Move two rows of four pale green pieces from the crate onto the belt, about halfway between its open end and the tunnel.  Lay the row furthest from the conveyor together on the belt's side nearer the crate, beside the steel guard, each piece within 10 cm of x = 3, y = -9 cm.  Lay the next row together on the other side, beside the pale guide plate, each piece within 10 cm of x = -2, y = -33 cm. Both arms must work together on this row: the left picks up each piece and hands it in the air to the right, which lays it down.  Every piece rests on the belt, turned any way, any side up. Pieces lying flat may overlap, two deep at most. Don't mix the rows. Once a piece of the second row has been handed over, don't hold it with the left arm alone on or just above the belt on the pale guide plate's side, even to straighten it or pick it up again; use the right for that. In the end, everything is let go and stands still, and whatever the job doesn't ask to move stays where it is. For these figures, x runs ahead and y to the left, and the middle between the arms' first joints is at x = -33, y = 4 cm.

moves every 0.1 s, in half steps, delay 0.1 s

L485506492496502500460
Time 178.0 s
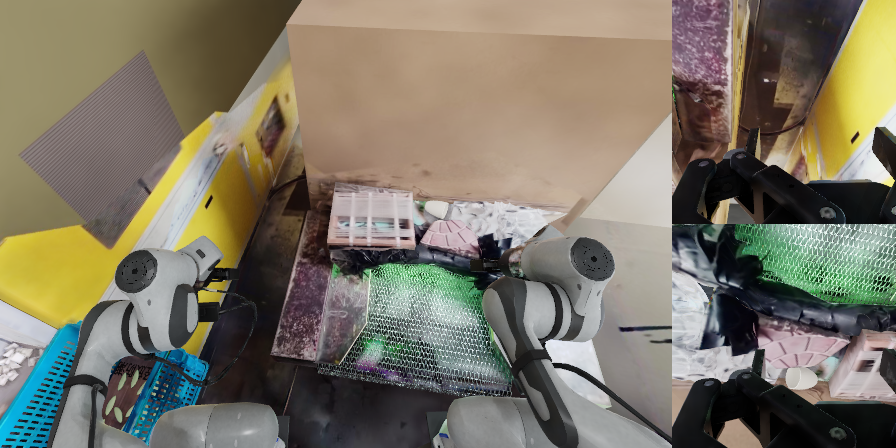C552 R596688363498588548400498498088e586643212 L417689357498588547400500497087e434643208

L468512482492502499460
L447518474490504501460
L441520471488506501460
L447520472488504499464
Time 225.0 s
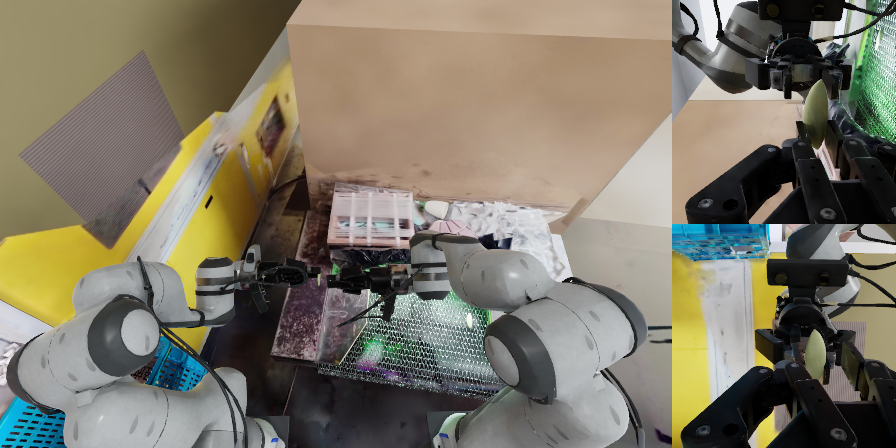C552 R487711364400501497499400500035e579618293 L483711371600500503500600500018e403624288

R484500500
R486502502
R482502502
R482504502
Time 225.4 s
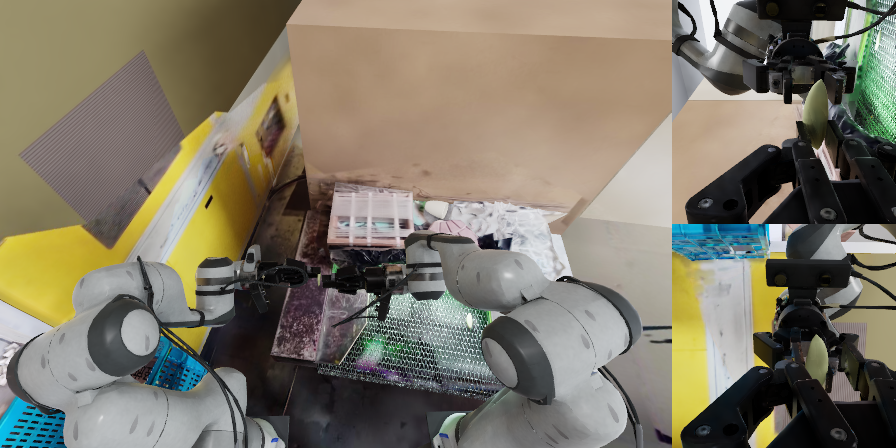C552 R483711364400501497499400499035e577618293 L483711371600500503500600500018e403624288

R488502503
R488502501
R486502500
R488502501
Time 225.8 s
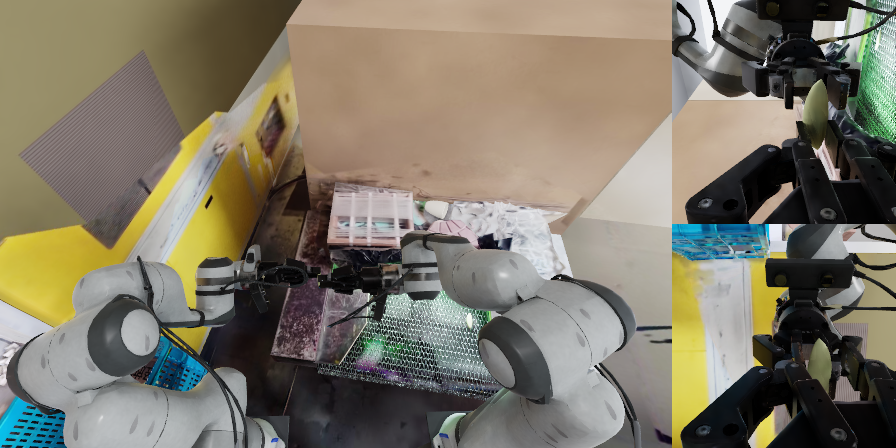C552 R481711364400501497499400500035e576619293 L483711371600500503500600500018e403624288

R496502504502500500465
R502502504502500500465
R502502502500500500468
R500502500500500500478
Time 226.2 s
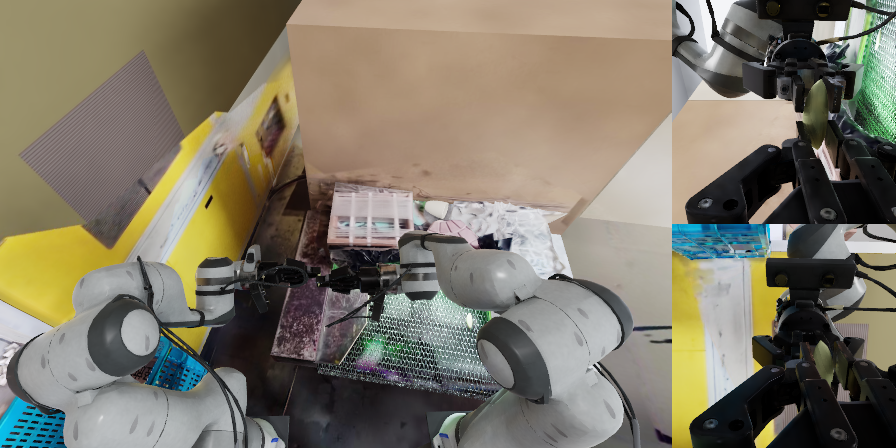C552 R480711364400501497499400499020e576619294 L483711371600500503500600500018e403624288

R500500500500500502482
R500500500500500502482
R500500500500500500482
hold
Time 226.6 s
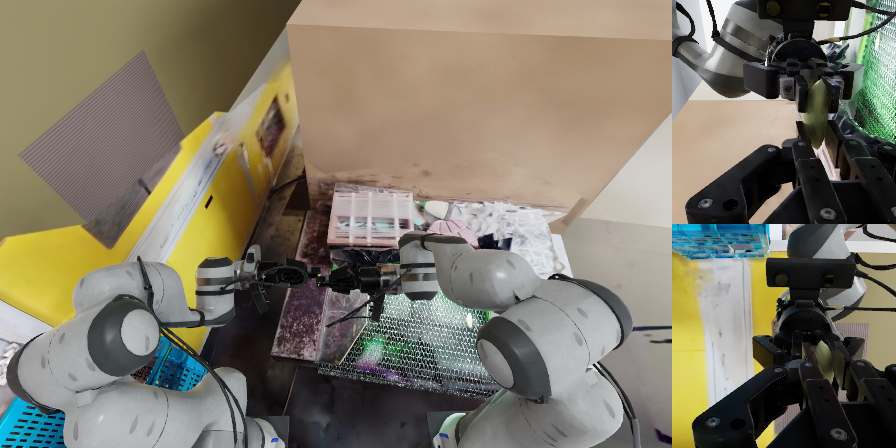C552 R480711364400501498499400499018e576619294 L483711371600500503500600500018e403624288

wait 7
L500500500500500500514
L500500500500500500513
L500500500500500500513
L500500500500500500507
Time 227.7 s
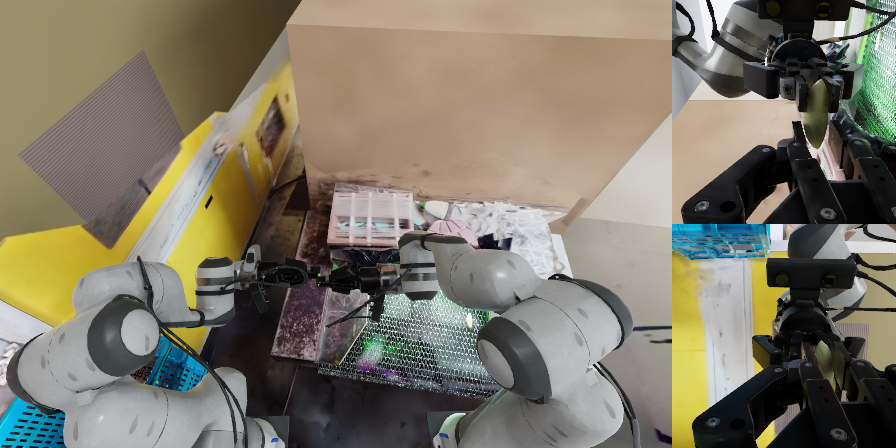C552 R480711364400501497499400499018e576619293 L483711371600500503500600500028e403624288

hold
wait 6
R524504499501500494490 L480498498500500504500
R547506497499500488490 L462498496499500510500
R569510496498500482490 L441496489498500516500
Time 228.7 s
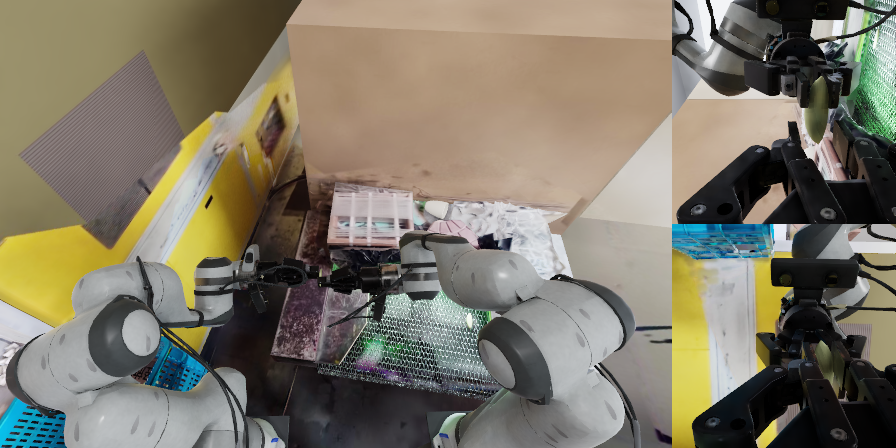C552 R482712364400504497496400499018e577618292 L480711372600502503498600500031e404623287

R571514494499500478490 L437496487500502518500
R565520493499500478490 L439496487500502518500e511490459
R563522495499500478490 L437492485500502520500e471500438
R563528495497500475490 L434490478499502524500
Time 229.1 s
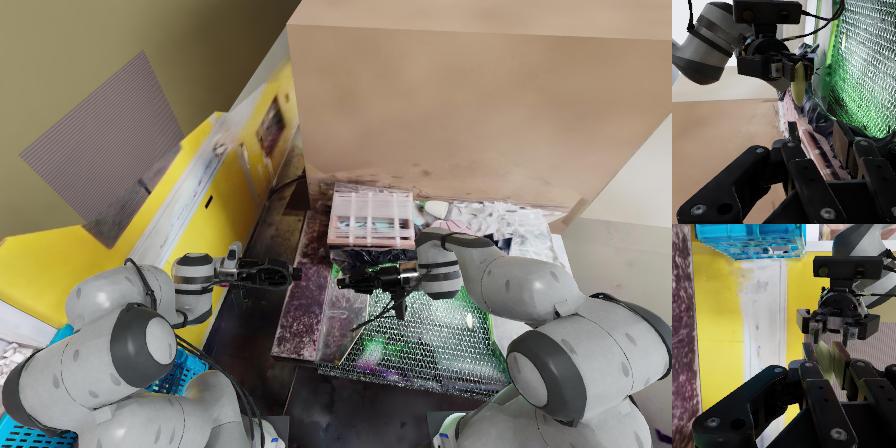C552 R497715364402519498481402500018e585616285 L467710370599515503485599500031e411620280

R561530497497500473490 L434492476499502524500
R559528495497502473490 L438496477499502524500
R561530495497502473490 L438498477499504526500
R559528495497500475490 L438492477501504526500
